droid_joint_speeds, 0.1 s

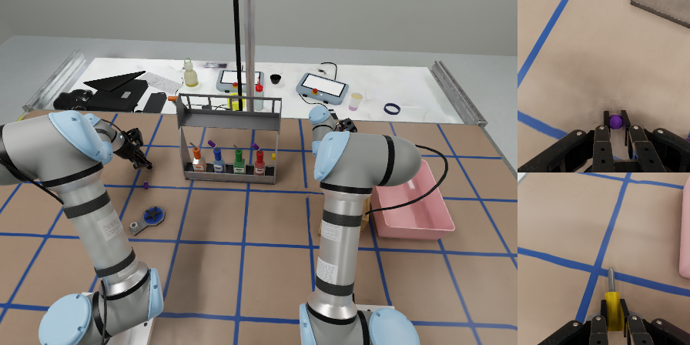R joints 87 -45 83 -143 -124 66, 756 -437 36, 16 -55 -82, -96 -28 1, 18. L joints -63 -123 -101 -47 65 92, 653 438 24, 17 -39 -91, -91 -42 1, 17. Camera -110 -63 949, 63 1 -78, 4 -100 1

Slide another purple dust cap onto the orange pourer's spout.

[0.00, -0.01, 0.02, 0.00, 0.00, 0.00, 1.00, 0.01, 0.03, 0.00, -0.04, 0.00, 0.01, 1.00]
